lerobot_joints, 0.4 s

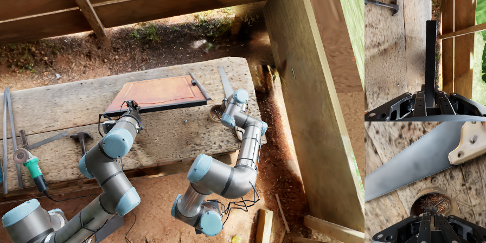R joints 54 -63 98 -122 -80 -104, 597 -568 59, 7 16 -98, -93 37 0, 8. L joints 26 -72 48 -88 -63 36, 526 -128 555, 56 -11 -82, 83 -3 56, 20. Camera 227 -255 1457, 24 -4 -97, -18 -98 0
{"right_j1.pos": 54.4, "right_j2.pos": -62.8, "right_j3.pos": 97.6, "right_j4.pos": -122.4, "right_j5.pos": -80.1, "right_j6.pos": -104.1, "right_grip.pos": 10, "left_j1.pos": 26.5, "left_j2.pos": -72.0, "left_j3.pos": 47.5, "left_j4.pos": -88.4, "left_j5.pos": -63.2, "left_j6.pos": 35.9, "left_grip.pos": 23}

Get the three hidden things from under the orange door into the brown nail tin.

{"right_j1.pos": 54.4, "right_j2.pos": -61.0, "right_j3.pos": 98.7, "right_j4.pos": -125.3, "right_j5.pos": -80.1, "right_j6.pos": -104.2, "right_grip.pos": 26, "left_j1.pos": 26.5, "left_j2.pos": -72.0, "left_j3.pos": 47.5, "left_j4.pos": -88.4, "left_j5.pos": -63.2, "left_j6.pos": 35.9, "left_grip.pos": 0}
